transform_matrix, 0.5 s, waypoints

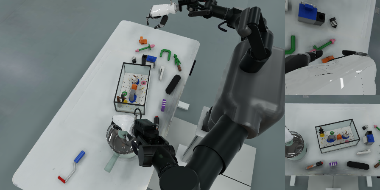R 485 -347 203, 28 44 -85, 90 20 39, 37, tips -29 95 192, -31 166 205, -32 117 142, -51 122 141, -69 129 139. L 351 277 161, 19 19 -96, 69 -73 -1, 30, tips 12 99 199, 12 160 209, 20 115 147, 38 118 146, 56 125 146. Camera 148 525 1002, 21 -46 -86, -91 -41 0
right matrix: -0.343 0.898 0.275 0.485 0.874 0.198 0.443 -0.347 0.344 0.393 -0.853 0.203; gripper: 0.037; thumb: -0.029 0.095 0.192; index: -0.031 0.166 0.205; middle: -0.032 0.117 0.142; ring: -0.051 0.122 0.141; little: -0.069 0.129 0.139
left matrix: 0.703 0.685 0.190 0.351 0.657 -0.728 0.194 0.277 0.271 -0.012 -0.962 0.161; gripper: 0.030; thumb: 0.012 0.099 0.199; index: 0.012 0.160 0.209; middle: 0.020 0.115 0.147; ring: 0.038 0.118 0.146; little: 0.056 0.125 0.146

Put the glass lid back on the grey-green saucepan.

right matrix: -0.341 0.899 0.276 0.485 0.875 0.197 0.441 -0.347 0.342 0.392 -0.854 0.203; gripper: 0.040; thumb: -0.029 0.096 0.192; index: -0.031 0.165 0.205
left matrix: 0.702 0.686 0.194 0.348 0.659 -0.728 0.189 0.277 0.271 -0.005 -0.963 0.159; gripper: 0.000; index: 0.012 0.159 0.209
